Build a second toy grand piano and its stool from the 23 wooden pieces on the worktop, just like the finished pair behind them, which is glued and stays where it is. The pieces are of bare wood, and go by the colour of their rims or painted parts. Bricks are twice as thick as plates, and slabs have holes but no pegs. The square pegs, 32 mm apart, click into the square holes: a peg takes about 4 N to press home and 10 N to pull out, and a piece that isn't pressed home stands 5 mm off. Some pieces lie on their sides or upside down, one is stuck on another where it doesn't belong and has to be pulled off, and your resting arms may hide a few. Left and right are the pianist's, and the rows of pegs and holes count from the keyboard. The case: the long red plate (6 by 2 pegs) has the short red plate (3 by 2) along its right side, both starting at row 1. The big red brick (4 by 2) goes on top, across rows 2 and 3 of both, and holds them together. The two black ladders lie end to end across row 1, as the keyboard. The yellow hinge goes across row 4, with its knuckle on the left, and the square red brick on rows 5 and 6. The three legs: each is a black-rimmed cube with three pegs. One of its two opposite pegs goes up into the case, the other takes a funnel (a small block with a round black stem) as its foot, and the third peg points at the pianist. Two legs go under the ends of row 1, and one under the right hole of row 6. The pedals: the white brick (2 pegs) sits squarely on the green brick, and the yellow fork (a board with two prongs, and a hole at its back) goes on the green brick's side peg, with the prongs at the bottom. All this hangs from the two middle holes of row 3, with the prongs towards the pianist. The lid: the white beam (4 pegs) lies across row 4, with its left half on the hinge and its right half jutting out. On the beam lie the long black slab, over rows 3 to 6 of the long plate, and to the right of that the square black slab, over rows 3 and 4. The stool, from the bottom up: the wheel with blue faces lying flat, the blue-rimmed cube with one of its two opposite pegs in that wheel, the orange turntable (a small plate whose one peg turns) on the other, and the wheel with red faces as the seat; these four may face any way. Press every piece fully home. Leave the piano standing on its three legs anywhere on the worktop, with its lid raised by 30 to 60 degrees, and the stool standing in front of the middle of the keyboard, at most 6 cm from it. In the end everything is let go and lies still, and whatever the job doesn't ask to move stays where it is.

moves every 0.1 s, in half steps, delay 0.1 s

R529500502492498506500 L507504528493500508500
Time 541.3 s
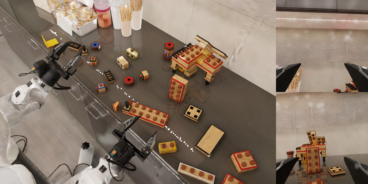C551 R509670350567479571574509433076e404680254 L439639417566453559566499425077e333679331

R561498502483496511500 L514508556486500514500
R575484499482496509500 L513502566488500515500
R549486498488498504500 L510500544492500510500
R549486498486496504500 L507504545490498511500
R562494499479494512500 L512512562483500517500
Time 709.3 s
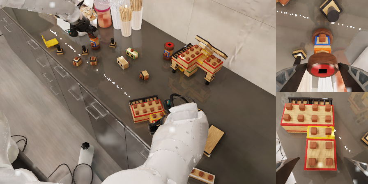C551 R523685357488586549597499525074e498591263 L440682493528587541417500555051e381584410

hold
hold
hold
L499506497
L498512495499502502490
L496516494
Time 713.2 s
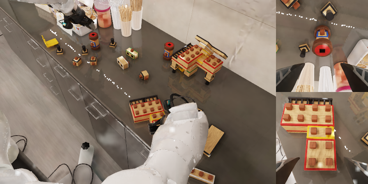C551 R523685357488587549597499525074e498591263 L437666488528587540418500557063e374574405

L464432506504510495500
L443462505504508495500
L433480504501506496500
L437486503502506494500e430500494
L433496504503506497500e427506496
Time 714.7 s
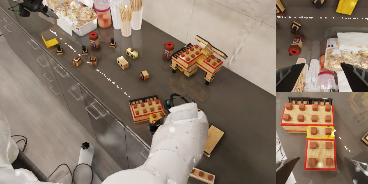C551 R523685357488587549597499525074e498591263 L396653492544580540430502571063e336572397

L458500504501504496500
L441498505504506495500
L425500509506504496500
L458500504
L463516504503504499500
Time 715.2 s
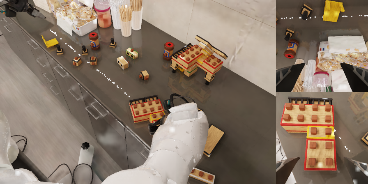C551 R523685357488587549597499525074e498591263 L382653493548578541433502574063e329574394

L452530504503508497500
L441540505503506497500
L466550505504506495500
L489562502504506495500
L494572498503506497500e502528524
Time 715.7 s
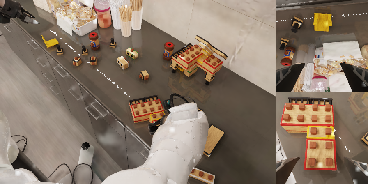C551 R523685357488587549597499525074e498591263 L372663494553575540438501579063e325579396

L496544501e507512515
L497544501503502499500
L501552504506506496500
L499562496501506496500
L498544499
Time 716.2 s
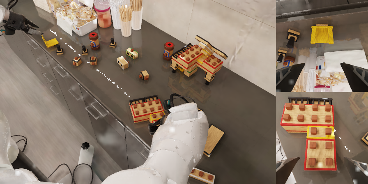C551 R523685357488587549597499525074e498591263 L372676494556572540442500581063e325586400

L501532503503502499500
L503526503
L502524501e509510512
L502518501e509506510
L501512503
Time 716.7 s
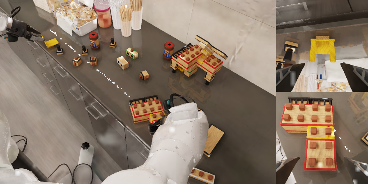C551 R523685357488587549597499525074e498591263 L372686493558571540443500582063e324592403

L501510504
L501512503
L501512503
L504510501503502499500
L502504501
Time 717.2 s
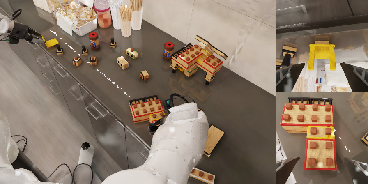C551 R523685357488587549597499525074e498591263 L372689494558571540443500582063e324595404

hold
hold
hold
L510516508
L519530513
L519530511
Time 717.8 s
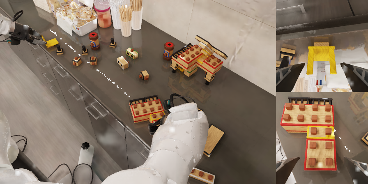C551 R523685357488587549597499525074e498591263 L373692495558571540444499583063e324597405

L516518510
L512514508
L510514508
L508512507
L509510505
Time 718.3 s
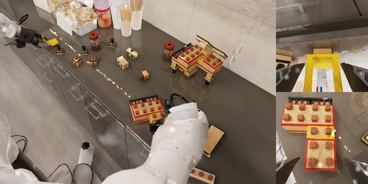C551 R523685357488587549597499525074e498591263 L376697496558571540444500583063e323605406

L509510505
L506510506
L506508506
L505504504501500498460e505504504
L502500501501500498460e507494505
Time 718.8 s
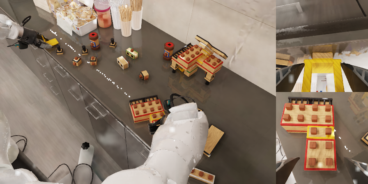C551 R523685357488587549597499525074e498591263 L377700497558571540444500583063e322610406

L499496502500500500460
L502498501500500500460
L502498501500500500460
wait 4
L502476501
L502454501
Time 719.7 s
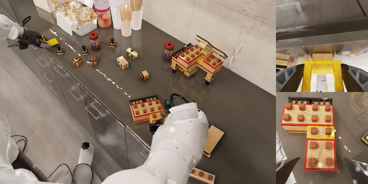C551 R523685357488587549597499525074e498591263 L378700498558571540443500582051e323608406

L499428502
L496416499500498500490
L510402497502496501490e527408484
L522402493499496502490e531410479
L544436490499496502490
